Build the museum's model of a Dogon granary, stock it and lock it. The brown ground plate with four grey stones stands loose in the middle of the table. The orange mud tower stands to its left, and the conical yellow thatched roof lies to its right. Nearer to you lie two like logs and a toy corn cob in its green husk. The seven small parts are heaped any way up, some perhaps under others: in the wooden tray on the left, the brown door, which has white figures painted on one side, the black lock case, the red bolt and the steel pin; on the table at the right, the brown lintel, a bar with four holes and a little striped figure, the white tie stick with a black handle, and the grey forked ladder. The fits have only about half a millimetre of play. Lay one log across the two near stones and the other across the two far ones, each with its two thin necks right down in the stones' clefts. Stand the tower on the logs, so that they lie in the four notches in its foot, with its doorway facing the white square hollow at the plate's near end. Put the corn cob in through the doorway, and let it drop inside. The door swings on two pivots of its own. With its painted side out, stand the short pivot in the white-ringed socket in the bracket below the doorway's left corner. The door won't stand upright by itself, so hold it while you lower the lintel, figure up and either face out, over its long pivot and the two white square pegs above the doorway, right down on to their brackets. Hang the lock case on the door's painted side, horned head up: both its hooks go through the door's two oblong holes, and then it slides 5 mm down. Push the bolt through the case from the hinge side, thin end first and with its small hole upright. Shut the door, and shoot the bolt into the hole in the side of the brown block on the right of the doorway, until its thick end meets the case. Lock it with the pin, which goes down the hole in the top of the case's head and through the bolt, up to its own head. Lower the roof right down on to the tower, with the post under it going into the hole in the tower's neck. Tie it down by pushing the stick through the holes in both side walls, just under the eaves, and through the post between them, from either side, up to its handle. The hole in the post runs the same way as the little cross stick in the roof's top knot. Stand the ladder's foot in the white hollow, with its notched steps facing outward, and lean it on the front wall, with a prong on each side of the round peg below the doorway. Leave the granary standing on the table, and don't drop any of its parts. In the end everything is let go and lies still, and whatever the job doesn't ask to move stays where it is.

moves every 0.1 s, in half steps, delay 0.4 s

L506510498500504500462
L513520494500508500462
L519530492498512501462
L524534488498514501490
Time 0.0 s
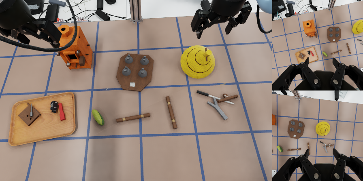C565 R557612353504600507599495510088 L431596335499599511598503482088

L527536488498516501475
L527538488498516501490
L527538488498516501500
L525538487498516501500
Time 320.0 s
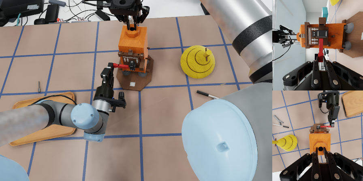C565 R491628381500600501401500516025 L466661362515500599500600500020

R499514496 L500500503
R499514496 L501500504
R499514496 L501502507
R499514496 L501502507
R499514496 L502504509
R499514496 L502506509
R499514496 L504506507500498500490
R499514496 L504506507
R499514496 L502504506
R499514496 L503502503
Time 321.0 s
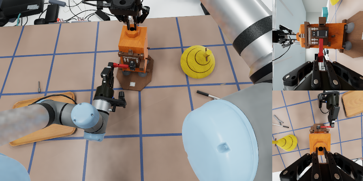C565 R491628381500600502401500516025 L466661363515500599500600500020

R499514496
R499514496
R497514497 L504500502
R497514497 L506500501
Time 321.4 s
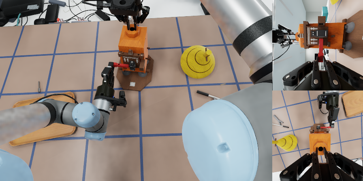C565 R491628381500600502401500516025 L466662364514500599499600500020

R497514497 L506500501
R499514496 L507500499
R497514497 L507502499
R499514498 L507502499
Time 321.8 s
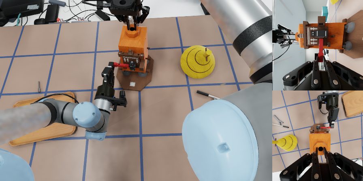C565 R491628381500600502401500516025 L467662364514500599500600500020

R499514498 L507502499
R499514498 L506500498
R497514497 L506500498
R499514496 L507500496
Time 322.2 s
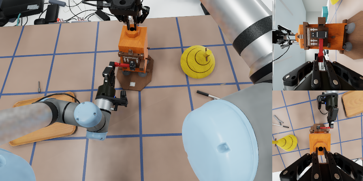C565 R491627381500600502401500516025 L468662364514500599500600500020

R499514496 L507500496
R499514496 L509500498
R499514496 L509500498
R499514496 L507502499
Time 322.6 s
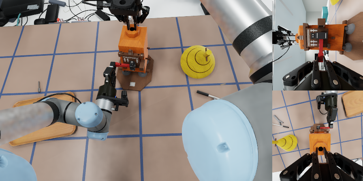C565 R491627381500600502401500516025 L468662364514500599500600500020

R499514496 L507502499
R499514496 L506502498
R499514496 L506500498
R499514496 L507500499
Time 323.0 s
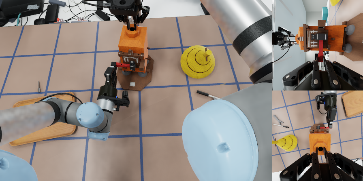C565 R491628381500600502401500516025 L469662364514500599500600500020

R499514496 L509500498
R499514496 L509500498
R499514496 L509500498
R499514496 L507500499
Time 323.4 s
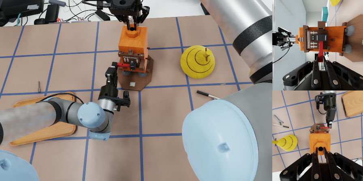C565 R491628381500600502401500516025 L470662363514500599500600500020

R499514496 L506500498
R499514496 L506500498
R499514496 L506500498
R499514496 L507502499
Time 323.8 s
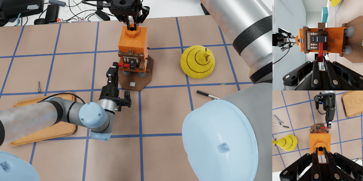C565 R491628381500600502401500516025 L471662363514500599500600500020

R499514496 L507502499
R499514496 L509502498
R499514496 L509500498
R499514496 L509500498
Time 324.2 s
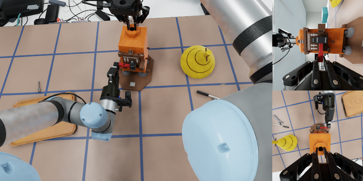C565 R491628381500600502401500516025 L472662363514500599500600500020

R499514496 L509500498
R499514496 L506500498
R499514496 L506500498
R499514496 L506500498
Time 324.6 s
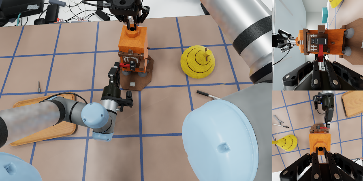C565 R491628381500600502401500516025 L473662363514500599500600500020

R499514496 L506502498
R499514496 L507502499
R499514496 L507502499
R499514496 L509500498
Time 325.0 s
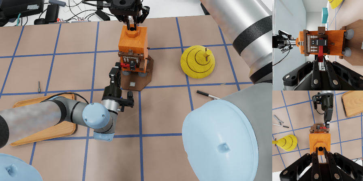C565 R491628381500600502401500516025 L474662363514500599500600500020

R499514496 L509500498
R499514496 L509500498
R499514496 L506500498
R499514496 L506502498
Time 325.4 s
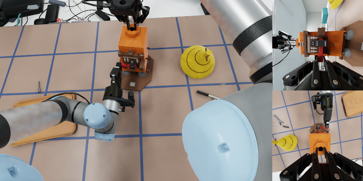C565 R491628381500600502401500516025 L475662363514500599500600500020

R499514496 L506502498
R499514496 L507502499
R499514496 L507500499
R499514496 L509500498
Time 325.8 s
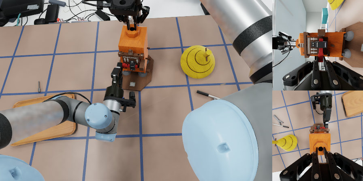C565 R491628381500600502401500516025 L476662363514500599500600500020

R499514496 L509500498
R499514496 L507500499
R499514496 L506500498
R499514496 L506500498
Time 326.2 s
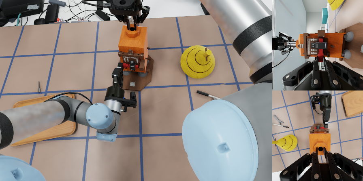C565 R491628381500600502401500516025 L477662362514500599500600500020

R499514496 L506500498
R499514496 L507502499
R499514496 L509502498
R499514496 L509502498
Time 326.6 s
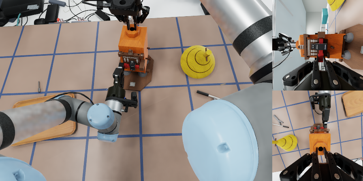C565 R491628381500600502401500516025 L478662362514500599500600500020

R499514496 L509500498
R499514496 L507500499
R499514496 L506500498
R499514496 L506500498
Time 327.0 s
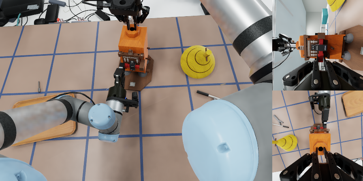C565 R491628381500600502401500516025 L479662362514500599500600500020

R499514496 L506500498
R499514496 L507500499
R499514496 L507502499
R499514496 L509502498
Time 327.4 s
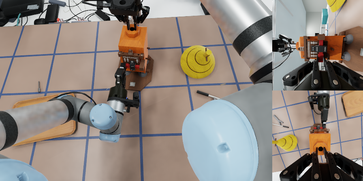C565 R491628381500600502401500516025 L480662362514500599500600500020

R499514496 L509502498
R499514496 L507500499
R499514496 L504500499
R499514496
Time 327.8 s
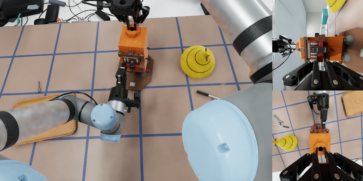C565 R491628381500600502401500516025 L481662362514500599500600500020

R499514496
R499514496
R499514496
R499514496
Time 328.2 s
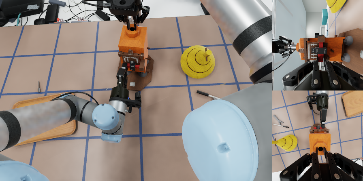C565 R491628381500600502401500516025 L482662362514500599500600500020

R499514496
R499514496
R499514496 L502500499500500500514
R499514496 L502500499500500500508
R499514496 L502500499500500500508
R499514496 L502500499500500500508
R499514496 L500500500500500500505
R499514496
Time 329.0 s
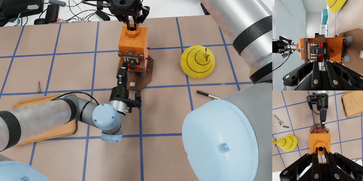C565 R491628381500600502401500516025 L482662362514500599500600500020

R499514496
R499514496
R499514496
R499514496
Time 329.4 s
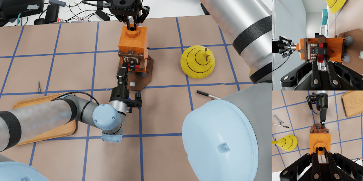C565 R491628381500600502401500516025 L482662362514500599500600500028

R499514496
R499514496
R499514496
R499514496
R499514496
R499514496
R499514496
R499514496
R499514496
R499514496
R499514496
R499502496496498501500 L500500487
R501492494 L498500476
R501480494 L496500464
R503470497 L494498455
R504464499 L494496455
R513468494498502504500 L489498459499500498500
R519474489496502508500 L485498466496498498500
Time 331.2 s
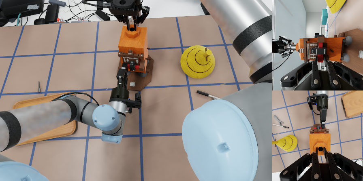C565 R491627381500600501401500516025 L482662361514500599499600500028

R528476484496504511500 L480500470495498497500
R532474479496504514500 L477500475492498496500
R536476478496504514500 L474502475492498496500
R536478478497502515500 L472502476492496496500
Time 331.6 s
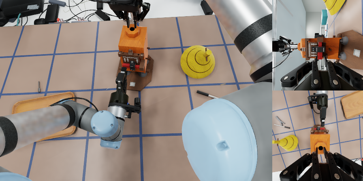C565 R491623380499600500401499515025 L481662356514500599499600500028

R536480478497502515500 L475502479492496496500
R536486478497502515500 L472502485491496495500
R538492476497504515500 L467504491489494493500
R539498475497504515500 L462504498486494493500
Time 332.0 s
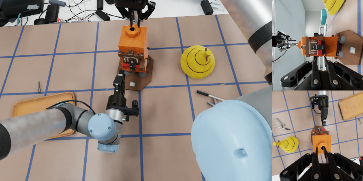C565 R495621378494600498402495517025 L478663353513503599501600497028

R540500477498504517500 L459506501485492492500
R542502475497504518500 L459506503485492492500
R542504475497506518500 L459506503485492492500
R540504477498506517500 L463504505485494492500
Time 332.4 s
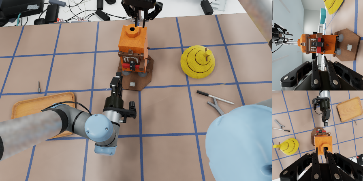C565 R499619375488599497402489518025 L475663351511507599503600493028

R539508478498506517500 L463502505485494492500
R537514479500506516500 L464502504487494490500
R537518479500504516500 L463502502487492490500
R537520479500504516500 L463504502487492490500
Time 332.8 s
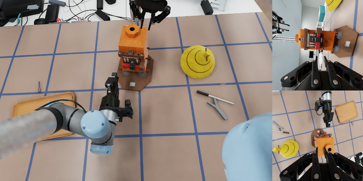C565 R504619372481598496404482520025 L470665351508513599506599486028

R537522479500504516500 L463504502487492490500
R537522479500506516500 L463504502488492492500
R537522479500506516500 L463504502488492492500
R530518483500504513500 L470502504489494493500
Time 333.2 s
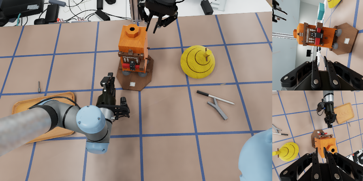C565 R509620370474597496406476523025 L466666351506519598510598481028

R529520481500504513500 L471502503489492493500
R529522481500504513500 L471502503489492493500
R529526481500506513500 L470502502488492492500
R530528480502506512500 L467504501488492492500
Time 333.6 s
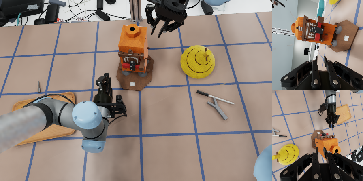C565 R513623367468595497408470524025 L461667351504524597514596476028

R530530480502506512500 L464504501488492492500
R532532479503506513500 L464504501488492492500
R532532479503506513500 L464504501488490492500
R527526483502504512500 L472502500491492492500
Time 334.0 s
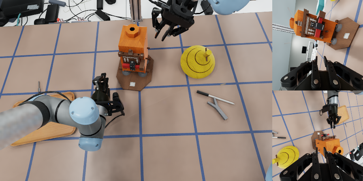C565 R517625365463593497410465526025 L458667351501529596517594471028

R519518489501504507500 L469502500489490491515
R512512493 L463502500488490489515
R506506498 L459504501484488487515
R503504497 L453504500483486486515
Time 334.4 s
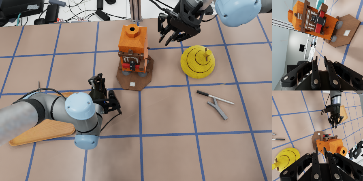C565 R520629363459591499413460528025 L454668351499534594522592467028

L455506499484486487500
L455506499484486487500
L453506497483484486500
L452504499483484486500
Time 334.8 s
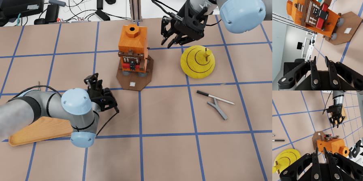C565 R522631362456590500414458529025 L449669351497539592527589463040

L452504499483484486500
L455504499484486487500
L455504499484484487500
L455504499484484487500
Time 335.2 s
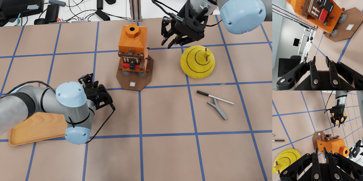C565 R522631362456590500414458529025 L444670351494546589534585459042

L453504497483482486500
L453504497483482486500
L459504498486484486500
L459504498486484486500
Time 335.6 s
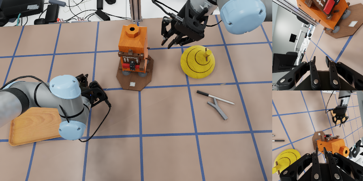C565 R522631362456590500414458529025 L438671351491553585541579455042

L458504496486482486500
L455506496483482486500
L452506496483480486500
L461504496485484489500
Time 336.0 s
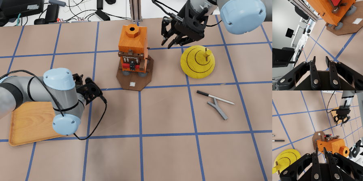C565 R522631362456590500414458529025 L433672351488559580549574453042

L461504496485484489500
L459504498486482486500
L456504498484480484500
L453504497484478484500
